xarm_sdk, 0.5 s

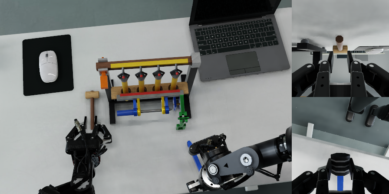R 222 -135 50, -1 0 -100, -28 96 0, 36. L 446 193 36, 87 -5 -50, 6 100 1, 29. Camera 93 54 1212, 33 -3 -94, -9 -100 0
right.set_servo_cartesian([222.3, -135.3, 49.7, 180.0, -0.7, -164.0])
right.set_gripper_position(349)
left.set_servo_cartesian([445.5, 193.1, 36.5, 179.2, 60.3, 176.1])
left.set_gripper_position(281)

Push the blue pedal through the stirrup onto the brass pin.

right.set_servo_cartesian([236.4, -90.6, 45.3, 180.3, -0.1, -176.7])
right.set_gripper_position(0)
left.set_servo_cartesian([445.6, 192.9, 36.5, 179.2, 60.3, 176.1])
left.set_gripper_position(285)
